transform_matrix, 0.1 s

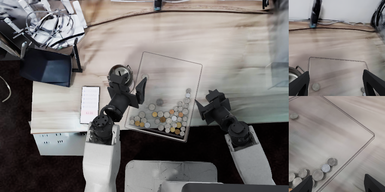R 430 -68 106, 68 44 -58, 56 -83 2, 61. L 466 184 234, 84 -42 -35, -32 -90 31, 68. Camera 211 143 1244, 19 1 -98, 3 -100 0
right matrix: 0.474 0.558 0.681 0.430 0.343 -0.830 0.440 -0.068 0.811 0.025 -0.585 0.106; gripper: 0.061
left matrix: 0.448 -0.317 0.836 0.466 0.148 -0.896 -0.419 0.184 0.882 0.311 -0.354 0.234; gripper: 0.068

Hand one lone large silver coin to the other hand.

right matrix: 0.468 0.633 0.617 0.431 0.410 -0.774 0.483 -0.044 0.783 0.027 -0.621 0.098; gripper: 0.055
left matrix: 0.468 -0.380 0.798 0.475 0.157 -0.853 -0.498 0.171 0.870 0.358 -0.340 0.237; gripper: 0.061
